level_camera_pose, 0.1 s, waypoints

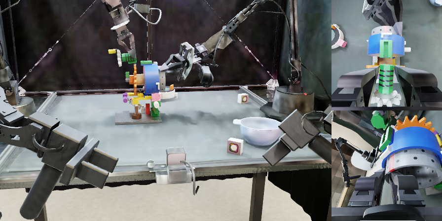R -7 194 1073, -76 24 -60, -16 83 53, 3. L -110 142 1080, 43 90 6, 15 -1 -99, 24. Camera 369, 0 30 95, 100 0 0
R498548518424524440484583553003 L473536520543590506515499401024

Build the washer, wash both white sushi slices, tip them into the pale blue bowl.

R498549518424524440485583553000 L473537521543590506515499401000
